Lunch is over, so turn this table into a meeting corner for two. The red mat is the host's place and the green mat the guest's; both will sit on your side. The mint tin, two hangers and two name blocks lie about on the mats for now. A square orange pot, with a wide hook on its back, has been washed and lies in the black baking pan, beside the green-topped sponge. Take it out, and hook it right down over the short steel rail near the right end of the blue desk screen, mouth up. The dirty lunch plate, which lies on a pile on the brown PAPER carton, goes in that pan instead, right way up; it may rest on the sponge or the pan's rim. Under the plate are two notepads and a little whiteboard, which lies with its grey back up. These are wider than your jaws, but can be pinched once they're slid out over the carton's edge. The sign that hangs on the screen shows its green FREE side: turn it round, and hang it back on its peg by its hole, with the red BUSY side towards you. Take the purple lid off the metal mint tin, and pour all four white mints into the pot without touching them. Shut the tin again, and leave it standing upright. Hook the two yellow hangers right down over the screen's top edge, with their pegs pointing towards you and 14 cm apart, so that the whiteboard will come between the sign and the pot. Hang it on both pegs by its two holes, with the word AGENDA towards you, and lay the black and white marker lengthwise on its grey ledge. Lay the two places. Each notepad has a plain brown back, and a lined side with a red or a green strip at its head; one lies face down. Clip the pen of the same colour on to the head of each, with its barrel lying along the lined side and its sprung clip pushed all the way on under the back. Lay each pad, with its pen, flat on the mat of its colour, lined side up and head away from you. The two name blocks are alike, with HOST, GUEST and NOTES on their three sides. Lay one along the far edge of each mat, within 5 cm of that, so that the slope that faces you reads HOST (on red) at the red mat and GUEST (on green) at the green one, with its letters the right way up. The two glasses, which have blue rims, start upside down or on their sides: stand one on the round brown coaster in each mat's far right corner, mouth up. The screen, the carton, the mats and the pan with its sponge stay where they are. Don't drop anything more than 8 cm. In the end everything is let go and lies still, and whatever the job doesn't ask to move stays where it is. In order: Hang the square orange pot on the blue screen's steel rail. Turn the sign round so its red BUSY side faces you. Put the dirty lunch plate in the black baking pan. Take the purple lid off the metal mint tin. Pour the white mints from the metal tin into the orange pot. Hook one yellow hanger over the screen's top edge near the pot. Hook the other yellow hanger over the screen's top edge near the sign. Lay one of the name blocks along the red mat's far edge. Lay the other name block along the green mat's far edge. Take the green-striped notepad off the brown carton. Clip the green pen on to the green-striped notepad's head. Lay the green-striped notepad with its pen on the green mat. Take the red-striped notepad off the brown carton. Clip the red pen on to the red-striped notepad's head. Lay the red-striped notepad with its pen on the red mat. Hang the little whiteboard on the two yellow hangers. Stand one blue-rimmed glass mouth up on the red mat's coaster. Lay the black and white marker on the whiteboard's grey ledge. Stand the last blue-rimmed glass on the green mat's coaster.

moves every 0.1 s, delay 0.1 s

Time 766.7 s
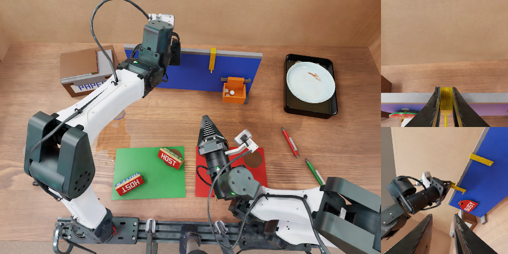C563 R512637325475483595528593524027 L484637393507544590600498493015

L501503504
L501501502
hold
L502499500
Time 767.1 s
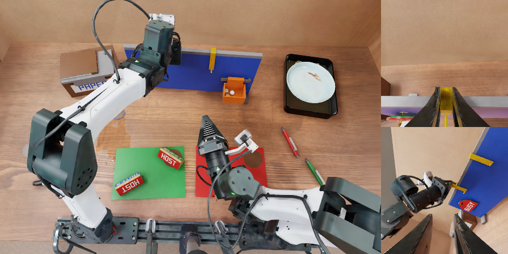C563 R512637325475483595528593524027 L484638395507544590600498493015

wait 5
L502502500
L502505501
L502508501
L502510501498500500490
L502513501
L502514501
